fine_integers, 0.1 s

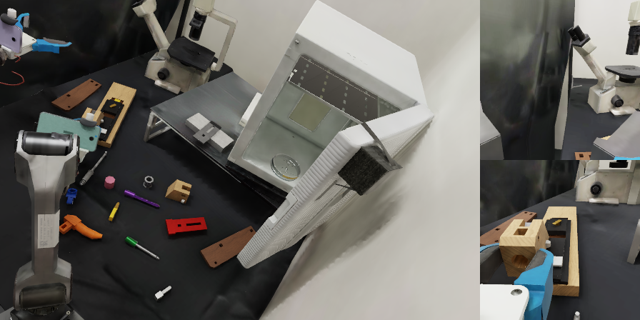R 427 88 66, 86 48 -18, 49 -87 0, 44. L 516 350 234, 98 16 11, 16 -99 2, 148. Camera -174 -509 867, 74 13 -66, 47 -80 37
42688,8762,6557,-21179,-5572,-17709,4360,51594,35002,23372,-20166,-1857,-22564,14840

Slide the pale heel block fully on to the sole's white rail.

43303,7510,6410,-21399,-5401,-17730,2704,51594,35001,23365,-20181,-1853,-22551,14840
